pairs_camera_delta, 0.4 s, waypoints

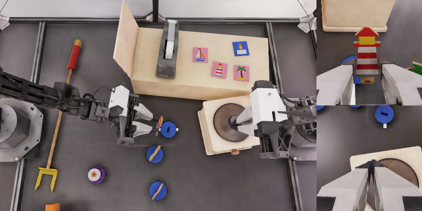R 188 47 558, -58 24 78, -1 -96 29, 0. L -9 57 720, 92 23 30, -5 86 -51, 24. Camera 795, 1 -30 -95

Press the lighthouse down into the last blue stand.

R: position x=+0 y=+0 z=+0 rotation rx=+0.0 ry=+0.1 rz=-0.1 | L: position x=+37 y=+4 z=+16 rotation rx=+12.1 ry=+14.7 rz=+9.3 grip=-24
